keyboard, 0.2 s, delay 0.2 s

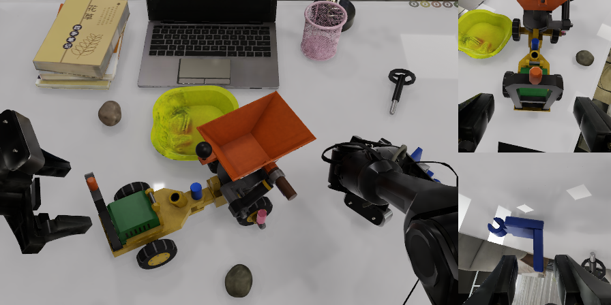R 311 677 439, 66 61 44, -66 20 72, 33. L -209 533 295, 63 71 31, 45 -1 -90, 75. Camera 726, 0 83 56, 100 0 0

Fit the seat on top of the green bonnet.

R> f1 w1 x1
